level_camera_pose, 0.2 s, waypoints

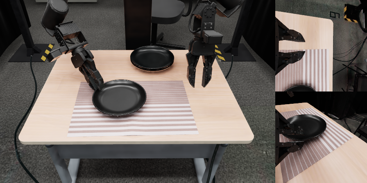R -161 576 701, 48 73 -48, -64 67 37, 23. L 219 504 636, 1 94 -35, -100 0 -2, 34. Camera 607, 0 65 76, 100 0 0
R460644425548573452436567537023 L555626409501594465400500498034

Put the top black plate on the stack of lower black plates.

R460644425549573452436567537024
